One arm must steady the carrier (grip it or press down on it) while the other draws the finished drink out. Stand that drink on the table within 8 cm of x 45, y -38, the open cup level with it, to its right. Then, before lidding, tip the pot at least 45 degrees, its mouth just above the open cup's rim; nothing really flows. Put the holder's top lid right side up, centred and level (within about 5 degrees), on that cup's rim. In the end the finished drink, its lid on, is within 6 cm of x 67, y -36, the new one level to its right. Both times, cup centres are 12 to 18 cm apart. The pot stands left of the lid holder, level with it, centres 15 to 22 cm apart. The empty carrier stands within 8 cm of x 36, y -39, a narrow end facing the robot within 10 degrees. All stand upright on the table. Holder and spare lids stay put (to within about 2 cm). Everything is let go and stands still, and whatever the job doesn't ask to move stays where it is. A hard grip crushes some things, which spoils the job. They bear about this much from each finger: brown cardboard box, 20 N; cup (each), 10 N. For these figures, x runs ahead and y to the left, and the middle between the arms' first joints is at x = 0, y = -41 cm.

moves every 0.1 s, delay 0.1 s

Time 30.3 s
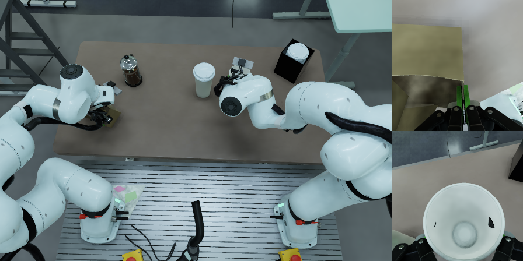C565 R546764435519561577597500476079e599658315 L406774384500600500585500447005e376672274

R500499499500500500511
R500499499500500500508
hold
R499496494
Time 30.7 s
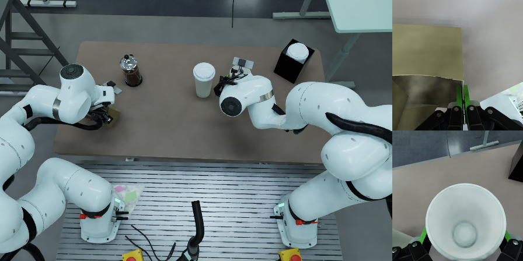C565 R546763434519561577597500476089e600658314 L406774384500600499585500447005e376672274

R498491489
R496483479
R495479474
R490479475499499500500
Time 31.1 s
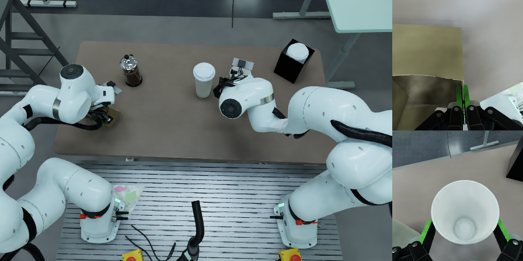C565 R544759429518561577597501476089e602658310 L406774384500600499585500447005e376672274

R488481480499497500500
R481483488499495499500
R475484492499493499500
R469485496499492500500
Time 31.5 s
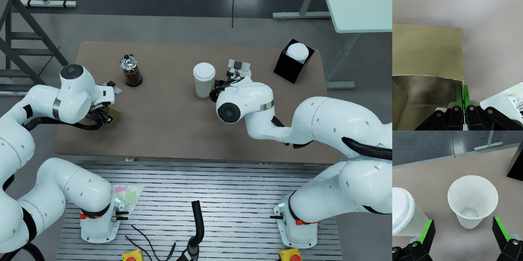C565 R538751422514562578598500482089e606658303 L406774384500600499585500447005e376672274

R469486499499492500500
R469489501499492500500
R467491502499492500500
R467494504499493500500
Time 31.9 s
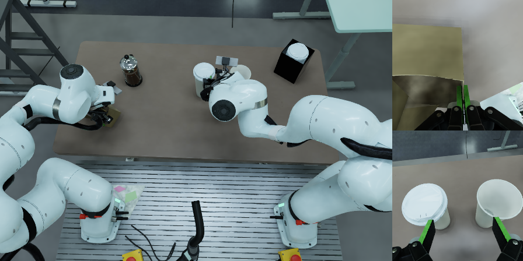C565 R525745422505562578600500494089e604658304 L406774384500600499585500447005e376672274

R467496506499493499500
R465498507499493499500
R465499508499494500500
R466500508499494500500
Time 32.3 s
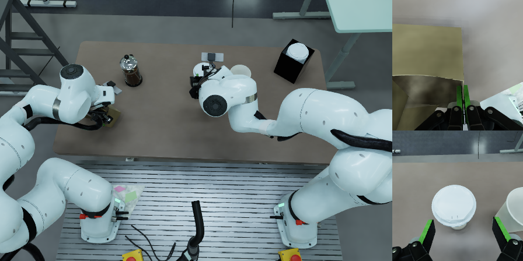C565 R512743424497563578600499504089e600658310 L406774384500600499585500447005e376672274

R465499508499494500500
R465499508499494500500
R465499508499494499500
R465500508499494499500
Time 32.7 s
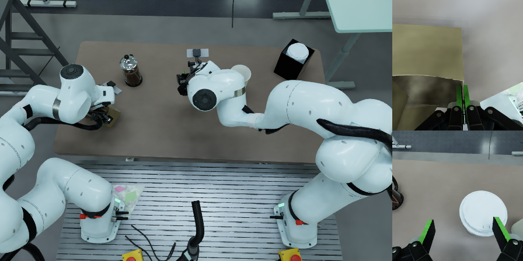C565 R498743427490564577599500513089e593659318 L406774384500600499585500447005e376672274

R465500508499493500500
R465501508500493500500
R466502508500493500500
R466504508500493499500
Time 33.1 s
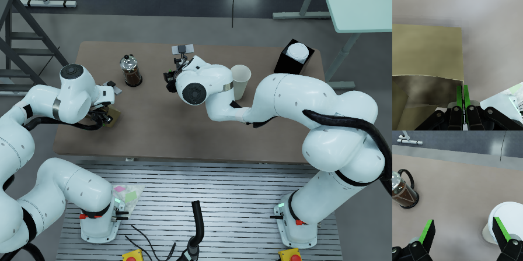C565 R484743431483564575597500523089e587662325 L406774384500600499585500447005e376672274

R466506508499492500500
R467509508499491500500
R467511507499491500500
R468513507499491500500
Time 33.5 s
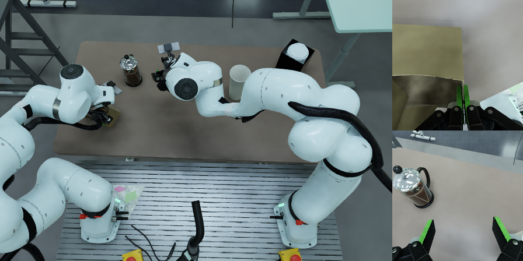C565 R471746434474565572594500534089e580667333 L406774384500600499585500447005e376672274

R467514507499490499500
R468515507499489499500
R468514506499490500500
R468514506499490500500
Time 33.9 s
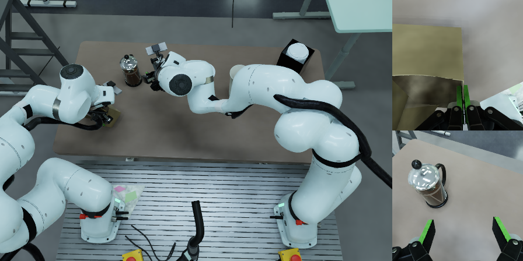C565 R460751436466566567589499546089e575672340 L406774384500600499585500447005e376672274

R468515506500490500500
R470514506499490500500
R474512505499492500500
R480508505499494500500
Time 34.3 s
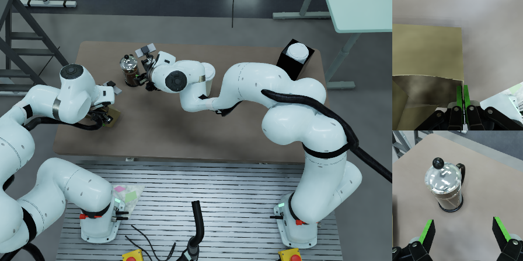C565 R446758438456566560581500559089e569680348 L406774384500600499585500447005e376672274

R488504502500497500500
R490505501500497500500
R490504502500496499500
R488506502500496499500
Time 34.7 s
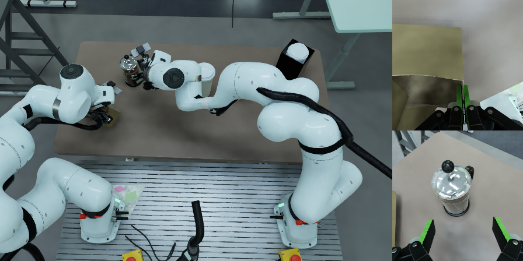C565 R441760440452566558577500563089e567684352 L406774384500600499585500447005e376672274

R491505502
R492503501500498500500
R492503500
R492505501499497500500
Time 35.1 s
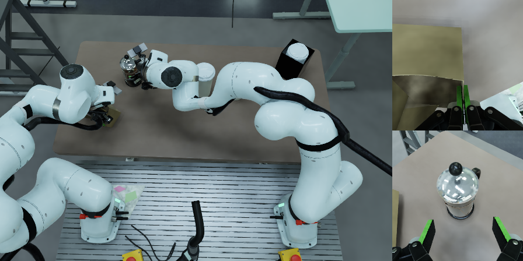C565 R438761440451567556575500566089e565687354 L406774384500600499585500447005e376672274

R493505501
R495502501
R498501500
hold
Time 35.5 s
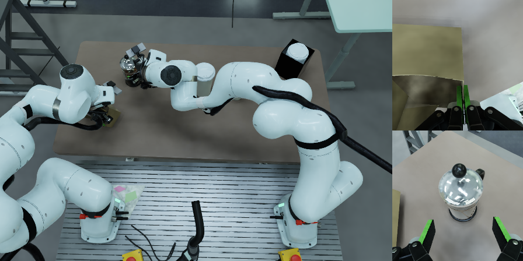C565 R436762441449567554574501568089e564690356 L406774384500600499585500447005e376672274

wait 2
R495505504
R491509508
R484517515
R481522519501499500500
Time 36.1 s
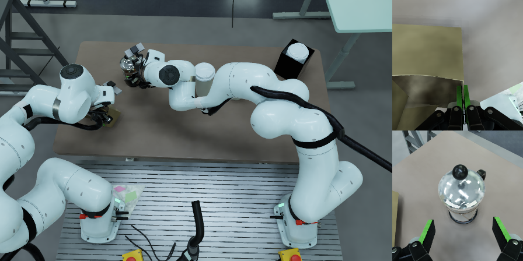C565 R434765443450567554574501568089e563693358 L406774384500600499585500447005e376672274

R479523521
R479523520
R484516515
R488511510
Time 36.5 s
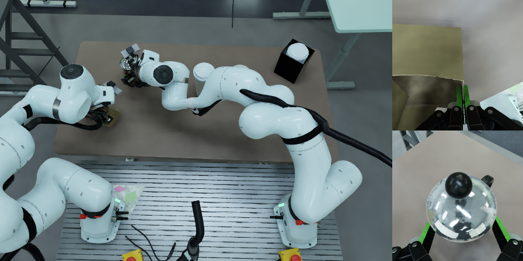C565 R427774451449567554573500568089e557706362 L406774384500600499585500447005e376672274

R495503504
R498501501
R499500499500500499466
R500500499500500499466
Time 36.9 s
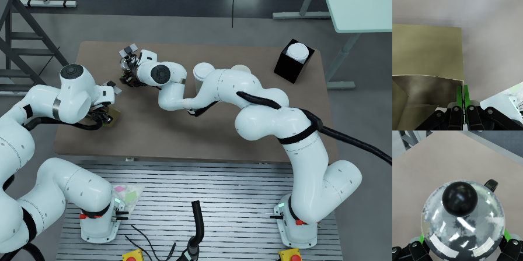C565 R425776453449567554573500568088e555712363 L406774384500600499585500447005e376672274

R500500499500500500469
R500500499500500500478
R500500500500500500483
R500501500500500500483
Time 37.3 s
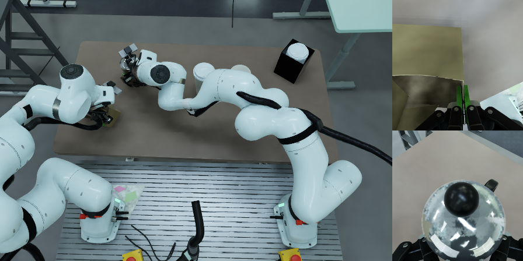C565 R425776452449567554573500568073e555711363 L406774384500600499585500447005e376672274

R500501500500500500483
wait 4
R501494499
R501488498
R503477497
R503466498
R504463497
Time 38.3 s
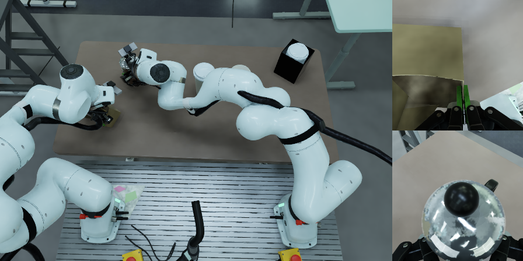C565 R426772451450567554573500568073e556708362 L406774384500600499585500447005e376672274

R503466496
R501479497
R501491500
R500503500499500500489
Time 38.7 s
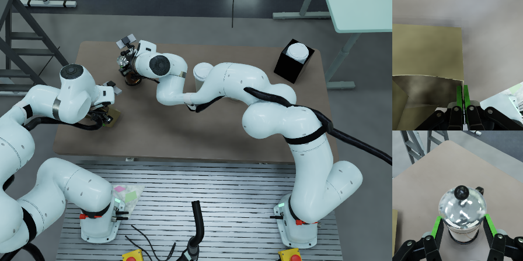C565 R427761450450567555573500568062e558702361 L406774384500600499585500447005e376672274

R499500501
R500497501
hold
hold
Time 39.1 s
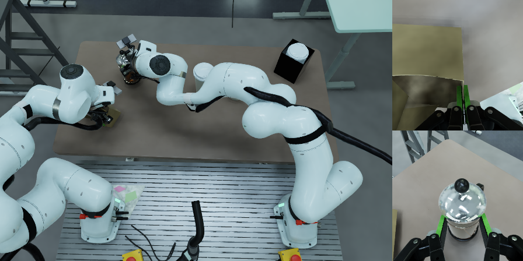C565 R427761451449567554573500568055e558702361 L406774384500600499585500447005e376672274

hold
R500500500500500500535
R500500500500500500535
R500500500500500500532
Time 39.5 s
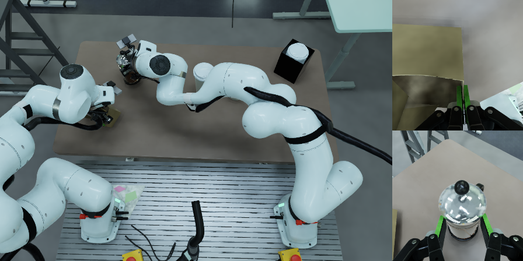C565 R427761451450567554573500568062e558702361 L406774384500600499585500447005e376672274

R500499500500500500523
R500499500500500500514
R500500500500500500505
hold
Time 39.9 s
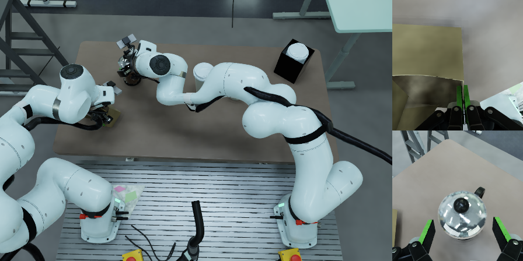C565 R427761451450567554573500568090e558703361 L406774384500600499585500447005e376672274

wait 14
R499505501
R498510502
R495518504
R494520505
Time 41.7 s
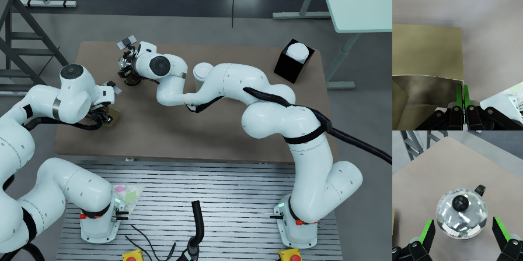C565 R427764451450568554573500568089e558704362 L406774384500600499585500447005e376672274

R495515504
R496511504
R497508504
R497510503
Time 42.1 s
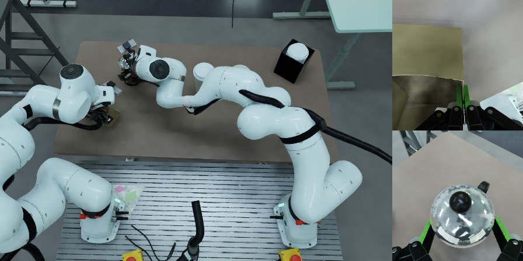C565 R425770452450567554573500568089e556708363 L406774384500600499585500447005e376672274

R497508502
R497505503
R498503502
R497504503
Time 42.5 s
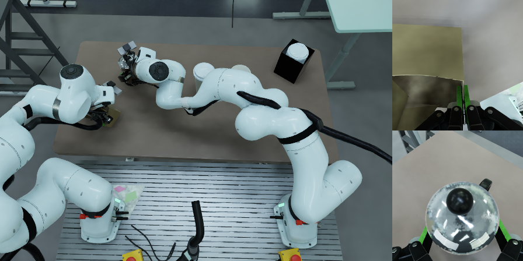C565 R424774453450567554573500568089e555712363 L406774384500600499585500447005e376672274

R496503504
R495504505
R496503503
R498500501
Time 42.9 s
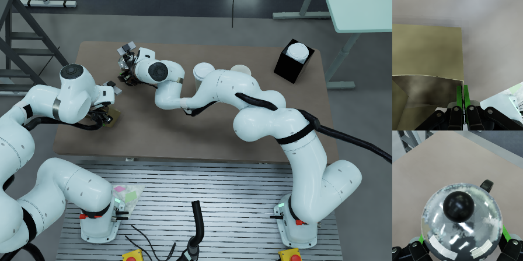C565 R423776454450567554573500568089e553715363 L406774384500600499585500447005e376672274

R500499500500500500466
R500500500500499500466
R500500500500499500469
R500500500500500500478
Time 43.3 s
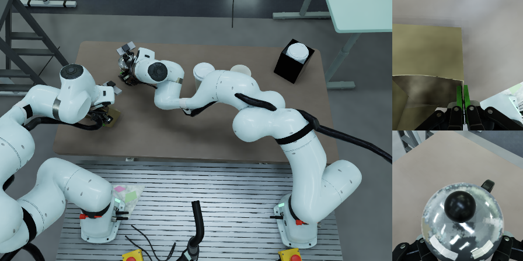C565 R423776454450567554573500568077e553715363 L406774384500600499585500447005e376672274

R500500500500500500483
R500500500500500500483
R500500500500500500483
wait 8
R500494499
R501489499
R502478498
R503469498
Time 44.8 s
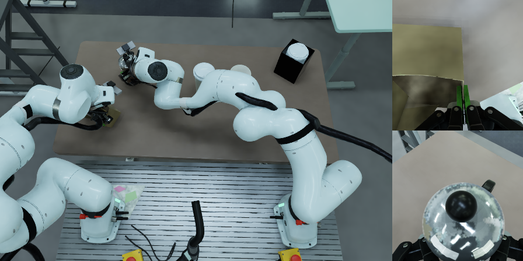C565 R423774454450567554573500568073e554714363 L406774384500600499585500447005e376672274

R503467497
R503470496
R501483498
R500492499
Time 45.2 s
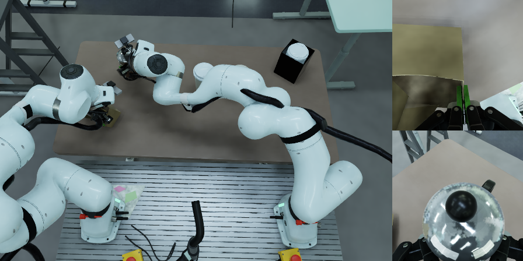C565 R424763453450567554573500568073e556708362 L406774384500600499585500447005e376672274

R499499500
R499497500
R499494501
R499495501
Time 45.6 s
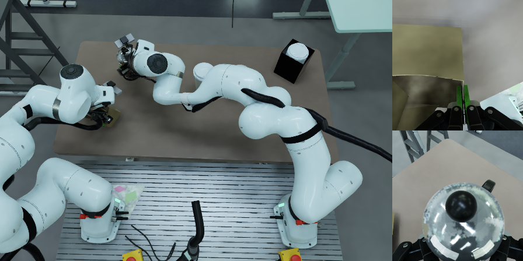C565 R424763453450568554573500568073e556707362 L406774384500600499585500447005e376672274

R500497501
hold
hold
R506497502
R513494504
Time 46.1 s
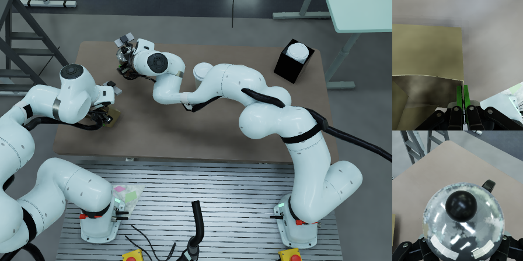C565 R424762453449567554573500568073e556707362 L406774384500600499585500447005e376672274

R524491508
R530489510
R532489510
R532489509
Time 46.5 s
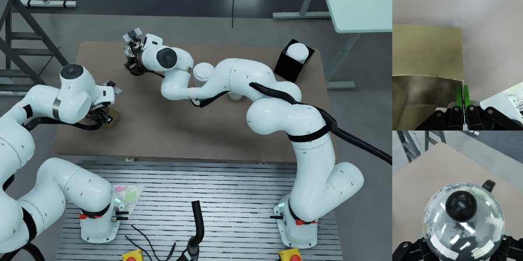C565 R434758457450567555573500568073e563700363 L406774384500600499585500447005e376672274

R531490508
R531490508
R530489509
R530488509
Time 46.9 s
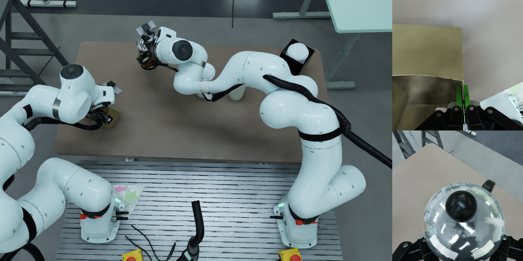C565 R447753461450567555573500568073e572692363 L406774384500600499585500447005e376672274

R530488509 Le495503499
R531489508 Le494503499
R531490508
R531491507
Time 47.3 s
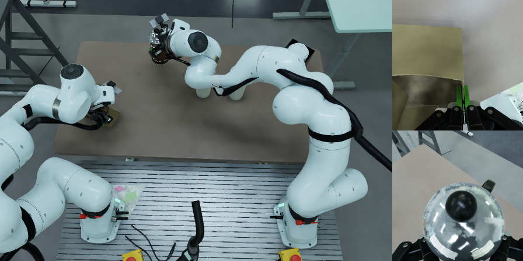C565 R460749466450567555573500568073e581686363 L406774384500600500585500447005e375672274

R531492506500498500490
R532493505
R533496504499497500490
R533497502499496500490
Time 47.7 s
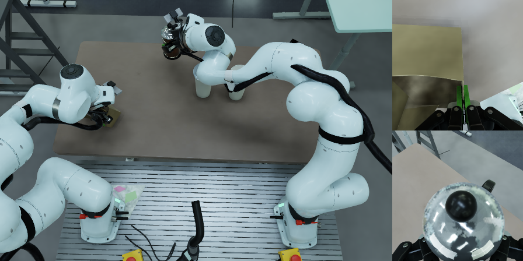C565 R474746469449567554572499569073e590681362 L406774384500600499585500447005e375672274

R533498501500495501490e526490496 L501500502
R533499500500495501490e526491495 L503500504
R533500499500495501490 L506500507
R533499499499495500490 L507500510500501500496
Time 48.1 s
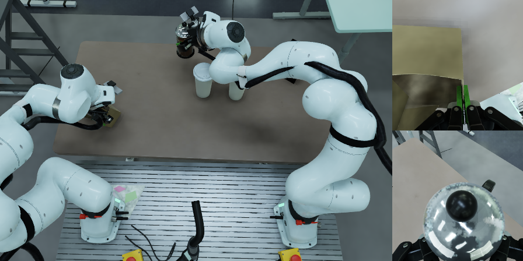C565 R488746470446567551568499573073e601678361 L407774385500600500585500447005e375672275

R534499501500495501490 L508500511500502499514
R532500500499494501490 L508500510
R531500500500494501490 L508500510
R533499501500495501490 L508501510500502500495
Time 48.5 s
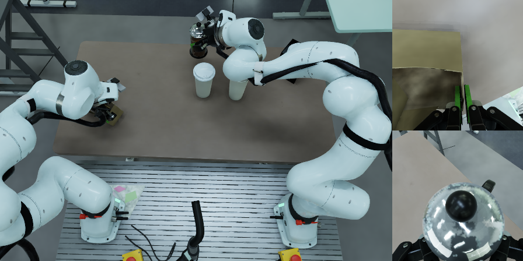C565 R500746470443567547564499577073e612678360 L409774388500600500584500446009e375669279

R533498500500495501490 L508501511500502500486
R531499499499495501490 L508501510500501500487
R532498500499495501490 L505500507
R532498501500495501490 L502500503e496499505
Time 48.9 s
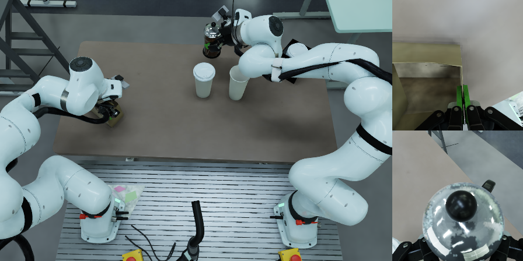C565 R517747471440567543558499582073e628681360 L412774392500600500583500444005e376667285

R532497500500494501490 Le495501502
R532497501500495501490e530510494
R532497500500495501490e528510493
R531497500500495501490
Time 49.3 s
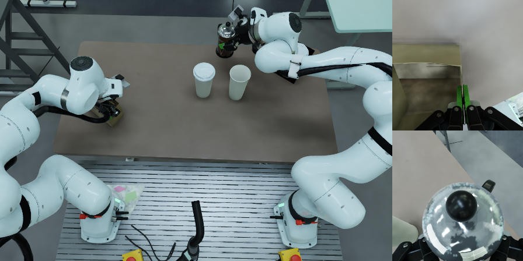C565 R531747472437567539552499585073e641686358 L412774392500600500583500444005e375667286

R531497499499494501490
R533497502500495501490
R532497501500495501490
R530497499500495501490
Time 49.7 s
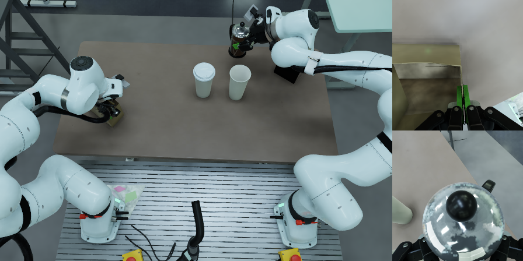C565 R545748473435567535546499589073e652690354 L412774392500600500583500444004e375667286

R527499494500495501490
R526500492500495501490
R521503484500494501490
R519503481500494501490
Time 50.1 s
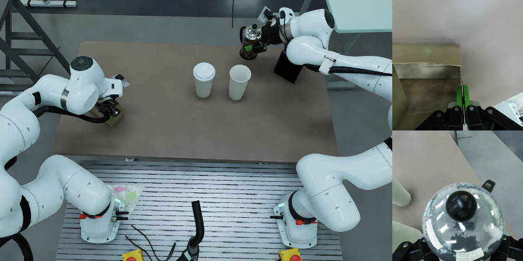C565 R557750470433568530540500592073e660695350 L412774392500600500583500444004e375667286

R516505476500495501490e518505481
R513507472500495501490e517503479
R509507471500495501490
R507505475501496501490
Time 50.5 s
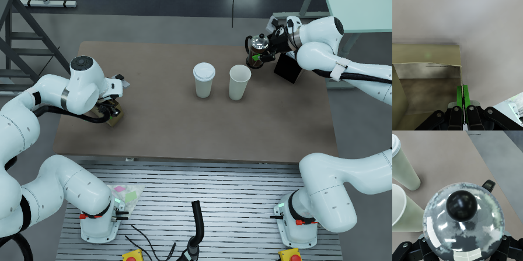C565 R563753462431568525534500594073e666697344 L412774392500600500583500444004e375667286

R506502481501497501490
R502499489
R501499491500498501490
R502499491
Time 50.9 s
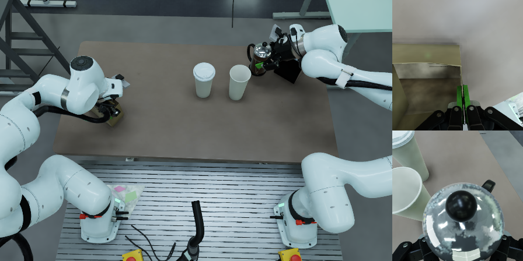C565 R566756454430568522530500595073e671699338 L412774392500600500583500444004e375667286

R503500489
R503498491501499501490 Le495502501
R501498492 Le494502501
R500498493500498501490
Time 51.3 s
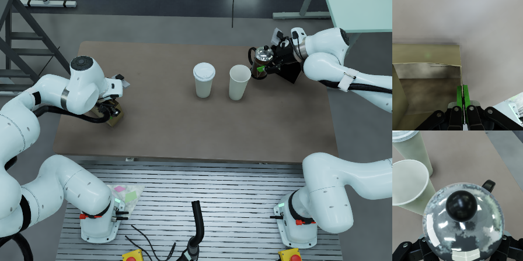C565 R567758450429567521528500596073e672699335 L412774392500600500583500444004e375667286

R502499493
R502498493
R500497496
R499496498
